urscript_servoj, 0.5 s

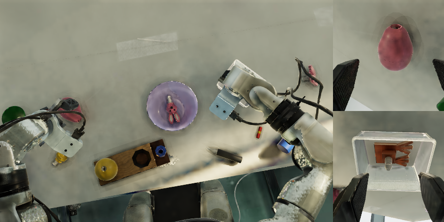R joints -79 -58 71 13 -25 -6 78, 349 -208 65, 22 -26 -94, 73 69 -2, 58. L joints -51 64 -19 30 36 -57 -62, 336 241 73, 40 -16 -90, -50 79 -36, 81. Camera 146 16 822, 21 -3 -98, -16 -99 0
servoj([-1.3852, -1.0095, 1.2359, 0.2225, -0.4410, -0.1040, 1.3609]) # right
rq_move(74) # right
servoj([-0.8835, 1.1257, -0.3374, 0.5179, 0.6309, -0.9965, -1.0884]) # left
rq_move(0) # left

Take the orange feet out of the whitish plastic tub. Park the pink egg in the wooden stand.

servoj([-1.3690, -1.0083, 1.2409, 0.2391, -0.4456, -0.1063, 1.3292]) # right
rq_move(145) # right
servoj([-0.9542, 1.0453, -0.3807, 0.6926, 0.8017, -1.0324, -0.9400]) # left
rq_move(43) # left
